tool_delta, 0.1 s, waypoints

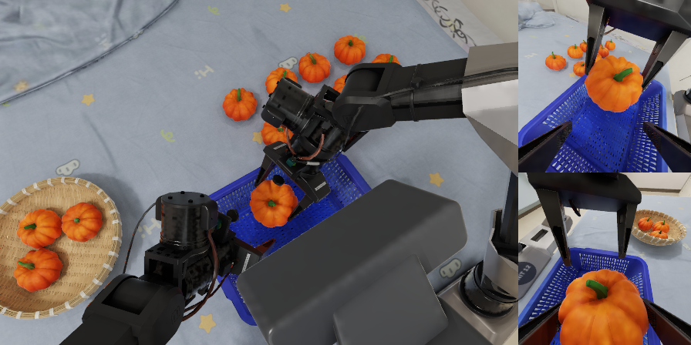R 29 558 172, -42 83 -38, -67 0 74, 74. L -18 563 115, 46 76 45, 84 -21 -50, 79. Camera 747, 0 93 37, 100 0 0

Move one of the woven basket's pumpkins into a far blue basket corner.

R504503502495501506459 L473493494504500480492
